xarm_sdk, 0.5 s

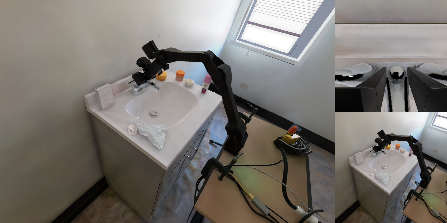R 574 -3 50, 58 0 -81, 0 -100 0, 27. Camera 70 576 519, 35 -66 -66, -80 -57 15
arm.set_servo_cartesian([573.8, -3.4, 50.5, 180.0, -35.8, -0.1])
arm.set_gripper_position(270)

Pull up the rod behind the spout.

arm.set_servo_cartesian([574.1, -2.6, 50.4, 180.0, -35.8, -0.1])
arm.set_gripper_position(66)
